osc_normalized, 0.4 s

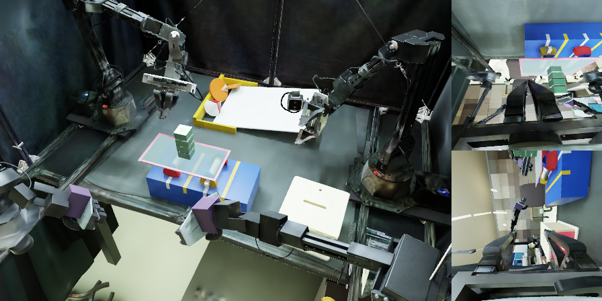R -49 -204 185, -94 34 -1, 0 -2 -100, 62. L -145 177 210, -60 -2 -80, 6 -100 -2, 0. Camera -799 -279 800, 68 27 -68, 37 -93 0

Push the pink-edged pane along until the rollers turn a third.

[0.000, 0.000, 0.000, 0.000, 0.000, 0.000, -1.00, -0.319, 0.320, -0.139, 0.032, -0.689, 0.010, 1.00]
